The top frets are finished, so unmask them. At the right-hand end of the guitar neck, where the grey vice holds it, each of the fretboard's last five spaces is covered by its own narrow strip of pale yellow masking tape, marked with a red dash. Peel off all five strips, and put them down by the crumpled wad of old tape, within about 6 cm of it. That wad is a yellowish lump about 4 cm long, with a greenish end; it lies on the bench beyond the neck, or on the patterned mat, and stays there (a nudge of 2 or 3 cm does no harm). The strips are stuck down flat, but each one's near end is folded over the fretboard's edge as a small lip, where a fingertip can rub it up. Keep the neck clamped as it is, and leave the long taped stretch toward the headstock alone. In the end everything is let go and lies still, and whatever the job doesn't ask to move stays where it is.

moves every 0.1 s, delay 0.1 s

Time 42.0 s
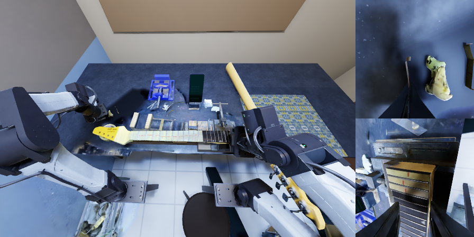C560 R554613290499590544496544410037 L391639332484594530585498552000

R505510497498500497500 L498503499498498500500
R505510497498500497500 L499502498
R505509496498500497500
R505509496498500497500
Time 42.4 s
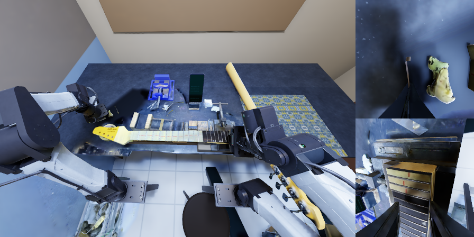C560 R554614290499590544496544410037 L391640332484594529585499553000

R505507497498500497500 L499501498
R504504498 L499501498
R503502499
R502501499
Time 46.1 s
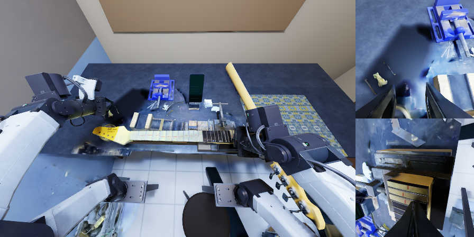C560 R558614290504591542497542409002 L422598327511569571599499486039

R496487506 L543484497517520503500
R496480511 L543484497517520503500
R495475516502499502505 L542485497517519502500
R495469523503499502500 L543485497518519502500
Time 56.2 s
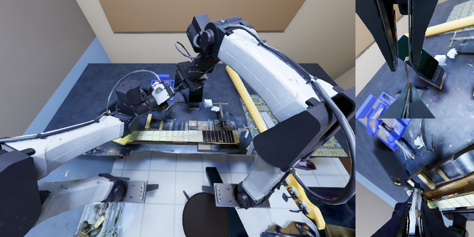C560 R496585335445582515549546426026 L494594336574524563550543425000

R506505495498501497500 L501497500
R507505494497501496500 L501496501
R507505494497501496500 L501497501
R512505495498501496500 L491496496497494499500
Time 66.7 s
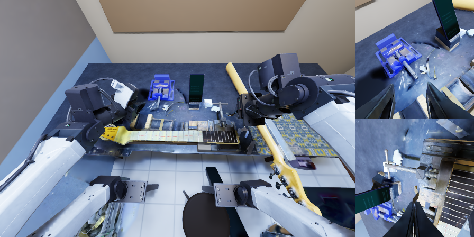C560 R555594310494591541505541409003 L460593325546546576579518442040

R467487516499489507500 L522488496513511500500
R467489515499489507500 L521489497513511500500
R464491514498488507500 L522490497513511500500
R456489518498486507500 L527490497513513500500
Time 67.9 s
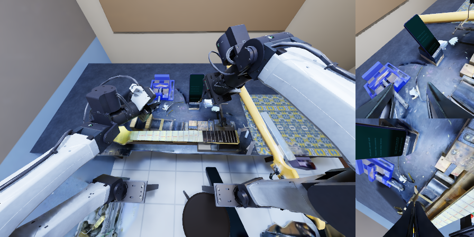C560 R523588325469589532529541413003 L477592326562534570563531429040

R463495510498489507500 L519492500512511500500
R465496509498489507500 L517491500512511500500
R468495507498489506500 L516490499513511500500
R467495507498488506500 L515491500512512500500
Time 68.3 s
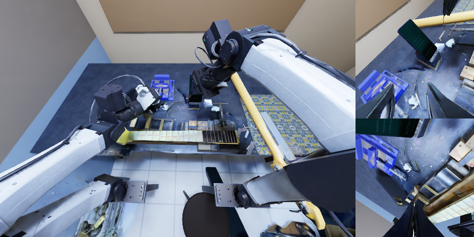C560 R513587330461588528536542417003 L481593328567531567557536426040

R469496506498488506500 L514490499512511499500
R478498502498491505500 L512488498511510499500
R482498501498491505500 L510486498510507499500
R483498500498491505500 L509487497509506499500
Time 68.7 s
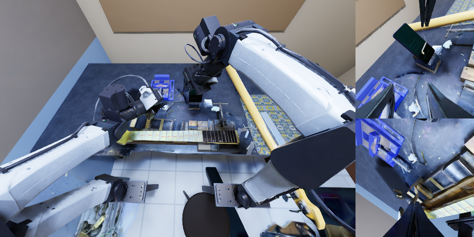C560 R505587332455586523541543420003 L484594329571529564552539424040

R482497502498491505500 L508488498508505499500
R482499501498492505500 L508488498507505499500
R483499500497492504500 L508489498506505498500
R484499500498492504500 L508488498506504498500
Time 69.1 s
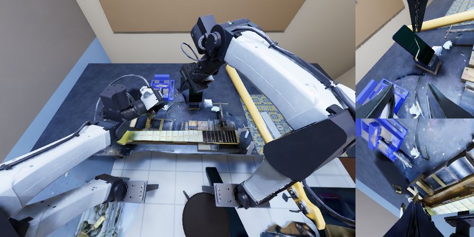C560 R502587334452585520545544422003 L485594329572528564551540424040

R484498501498492505500 L508487499507504498500
R487499499498493504500 L508487499507504498500
R490499498498495503500 L506487499507504498500
R492499498498496503500 L505487499506503499500
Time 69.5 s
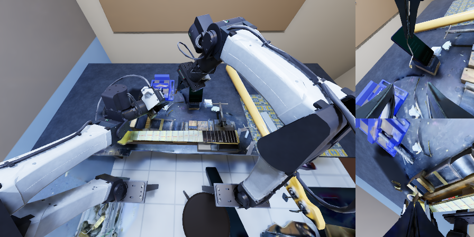C560 R499586334449584517548545424003 L485594329572528563551540424040

R493499498498497502500 L505486498506503499500
R493499498498497502500 L505486498506503499500
R493499499499497502500 L504486498506503499500
R494501499499498502500 L503488499505503499500
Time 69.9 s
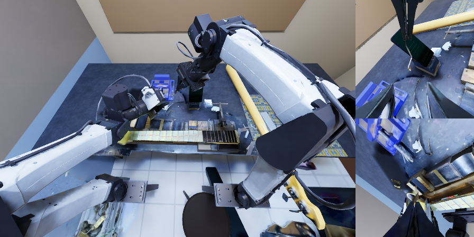C560 R499586334448584516548545425003 L486594329573527563550541424040

R496501498 L502490499504502499500
R498500499 L501493499503501499500
L500496499
L500498499
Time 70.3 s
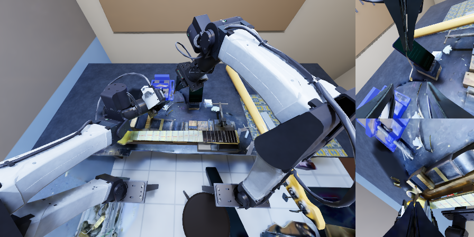C560 R497586334446583515549545425003 L487591329575524562549544425040

hold
L499502499
L499503499
L499503499
L499503499
L500503499
L500503499
L500503499
L499503499
L499503499
L500504499
L500504499
L500504500
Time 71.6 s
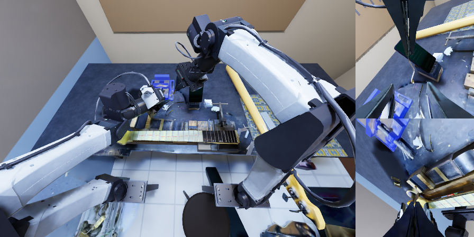C560 R497586334446583515549545425003 L487590329575523562549545425040

L499503500
L499503500
L500503500
L500502500
hold
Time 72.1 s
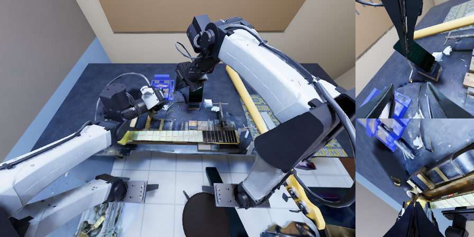C560 R497586334446583515549545425003 L487591329575523562549544425040

hold
L506502506
L511504510
L514504514
L512500517
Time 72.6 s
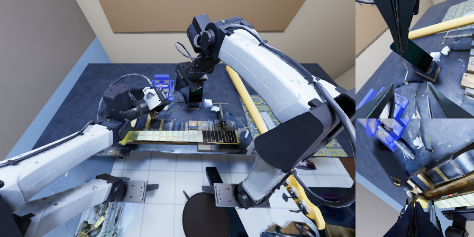C560 R497586334446583515549545425003 L489593329575525561548543423040

L509492518503498499500
L506486516505498499500
L506487515505498499495
L507489514504499499495
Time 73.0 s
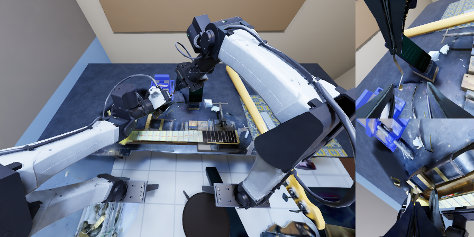C560 R497586334446583515549545425003 L492595331575526561548542423039

L508491515504499499490
L508492515503499499490
L506491514504498499490
L504490512504498499490
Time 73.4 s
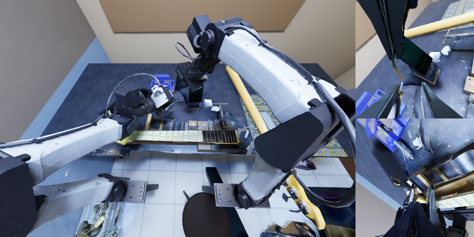C560 R497586334446583515549545425003 L494596333575527560547542423026

L502489510504499499490
L501489509504499499490
L501490509503499499492
L502490509503499499494
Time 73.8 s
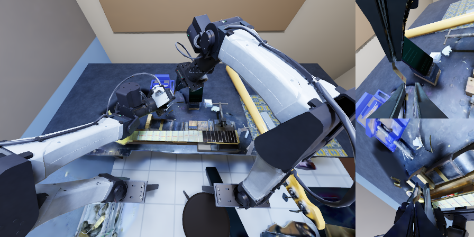C560 R497586334446583515549545425003 L494596333575526561548542423011

L501491508503499499495
L500495505502499499495
L500496503
L500496502
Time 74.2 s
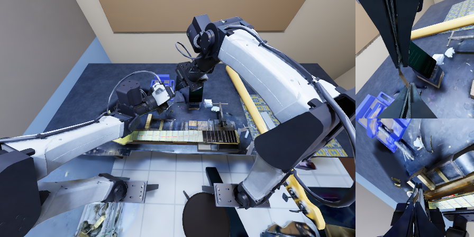C560 R497586334447583515549545425003 L495594335575525562548543424002

L500496501
L500496501
L500496501501500500505
L500497501
R500501498 L500497501
R500501498 L500497501
L500497501
L500497501
L500497500
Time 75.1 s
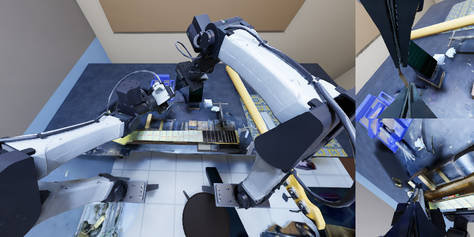C560 R497586335446583516548546425003 L495594335574525562549543424002

L501497500
L501498500
L500498500
L500497500
L500498500
L501498500
L500498500
L500498500
L500498500
L501498500
L501498500
L500498500
L500498500
L500498500
L501498500
L501498500
L500498500
L500498500
R500500499499499500535 L500498500
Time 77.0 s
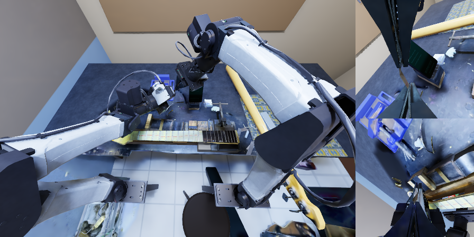C560 R497586335446583516548546425003 L495594335574525562549543424002

R500500499499499500535
R500499503501500500521 L500502499
R500498508503502500500 L499510496497500501500
R500497509504502500500 L499512496496500501500
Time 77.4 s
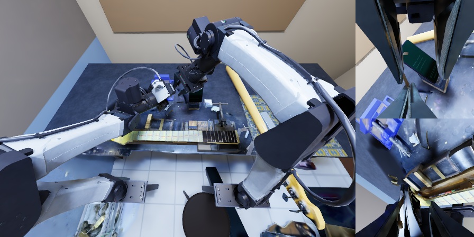C560 R497587332446583511550543425037 L495590337575521563550546426002

R501497508503502500500 L499512496496500501500
R508498508503502500500 L486512490491499504500
R516499507503502500500 L473511485487497506500
R523500503504505498500 L461511484484496507500
R529501497504509497500 L454514487483496508500
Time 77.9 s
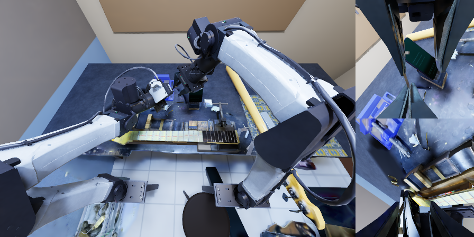C560 R498588332446584511550542424037 L491589335573524564550544426003

R530495493505510496500 L457520491483497508500
R530486491507511497500 L459522492482499507500
R531485491508513497500 L460521491483500506500
R535491489507514496500 L458518492484500506500
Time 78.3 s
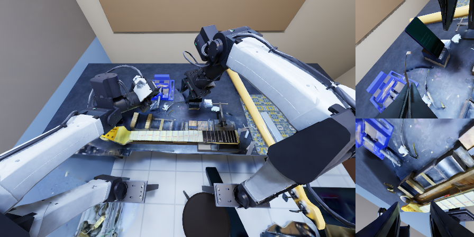C560 R506591328451586514547539421037 L475591335566536565553539425003

R526493494506511497500 L474514491488502504500
R526494494506511497500 L475515491487503504500
R527495493506512497500 L472518492486503504500
R532497487505513496500 L462519495484501504500
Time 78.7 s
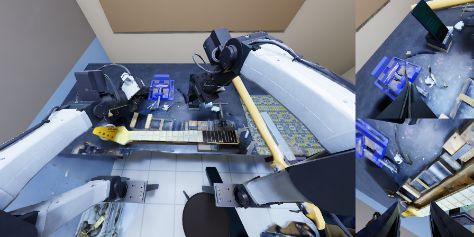C560 R513591324456588519542539418037 L464592335563544564553536423003

R525493492505511497500 L472519494486501502500
R525492492506511497500 L475521492485502502500
R527496490505512497500 L474521492485502502500
R533500484504514496500 L465519496484501502500
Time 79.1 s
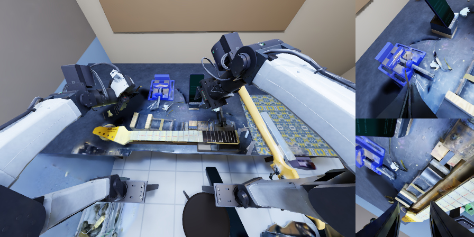C560 R520592319462589524536539415037 L452593337558552562554533422003

R526496490505511497500 L474518494487500501500
R525495491506511497500 L476519492486501500500
R526498489505512496500 L475520491485501500500
R532501484504514495500 L465519496484500501500
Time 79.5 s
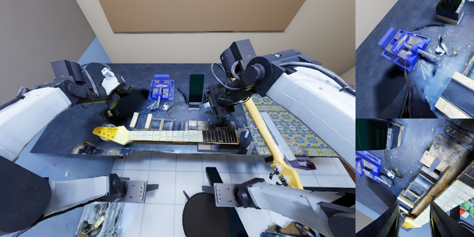C560 R527593314467590528530539413037 L441596339554559560555530422003

R525498489504511496500 L474517494486500500500
R526498489504512496500 L476520491485501500500
R528501486503512496500 L474523491484500501500
R533505481503514495500 L464525494483499502500
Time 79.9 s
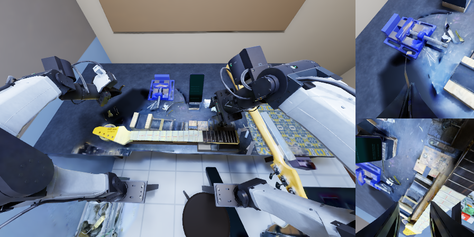C560 R533593309473591532524539411037 L431597342551564557555526421003

R526501486503511496500 L472523492485498501500
R526502486503511495500 L474526490484499501500
R527505485503512495500 L474527490483499501500
R533509480503514494500 L466529493482498501500
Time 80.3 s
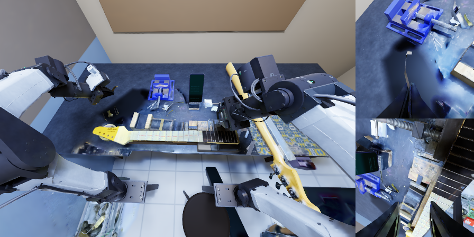C560 R539595304479591535518539410037 L420600344547571553556523420003

R526504486503511495500 L474527490484498500500
R526504487503512495500 L476530488484498500500
R527509486503512495500 L477532488483499500500
R532514481502514494500 L470536492483498501500
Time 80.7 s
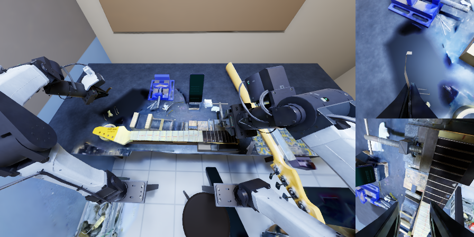C560 R546597299486591538512540409037 L410605346542577549557519420003

R525507487503511495500 L477532489484498499500
R523508490503511495500 L480536486483497499500
R524514489503512495500 L481538487483497499500
R529520485503514494500 L477543490483497500500
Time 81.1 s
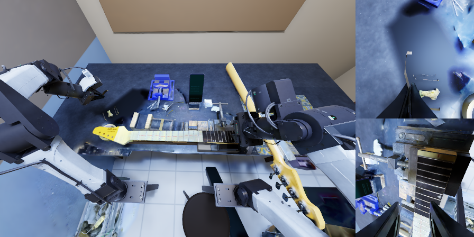C560 R552601294493592539506540408037 L400612347537582544559516421003

R523512490504511495500 L483538488484498499500
R520512496504508496500 L486542486484497500500
R517514499504506497500 L489541486484497500500
R517518498504504498500 L489542488484497501500
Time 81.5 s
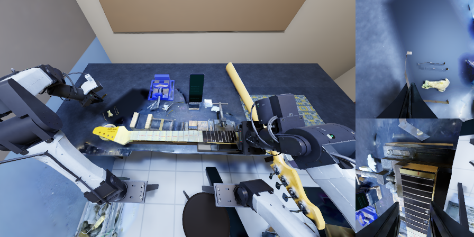C560 R557606290499592540499540408037 L394621348533586538561511422003

R512512499504502498500 L493536488485497499500
R508508503505501498500 L496533487485497499500
R505505504505500499500 L498529487486496500500
R505508504504500499500 L500528487486496500500
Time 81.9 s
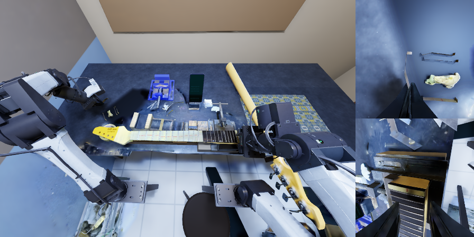C560 R560612288501592539497539408037 L390628348528590533562509422003

R505507503504500499500 L501529487486496499500
R504506503504500500500 L503528487486497498500
R503502503504501500500 L505524487488498497500
R503501503504501500500 L507522488489499496500
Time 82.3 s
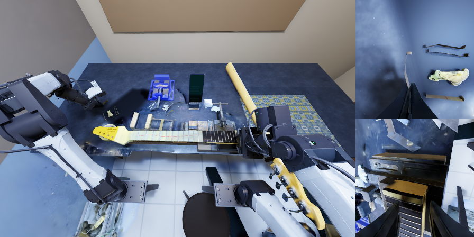C560 R561615288501592539498539408037 L387633348524593529564507424003

R502502503504501500500 L507521487491499496500
R502503503503501500500 L508523487491499496500
R503504502503501499500 L508525487491499495500
R503501503503501499500 L510525485490499494500
